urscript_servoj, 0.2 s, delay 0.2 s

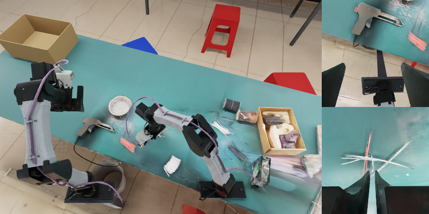R joints 49 127 98 -61 0 -88, 304 -13 23, 1 0 -100, 68 73 1, 8. L joints 11 85 109 -87 6 11, 274 351 305, 46 -1 -89, -2 -100 0, 87. Camera -135 -22 978, 53 0 -85, 0 -100 0
servoj([0.8638, 2.2122, 1.7158, -1.0654, 0.0033, -1.5317]) # right
rq_move(233) # right
servoj([0.1920, 1.4878, 1.9083, -1.5196, 0.0997, 0.1838]) # left
rq_move(0) # left

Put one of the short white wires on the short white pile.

servoj([0.8623, 2.2410, 1.7158, -1.0587, 0.0006, -1.5328]) # right
rq_move(236) # right
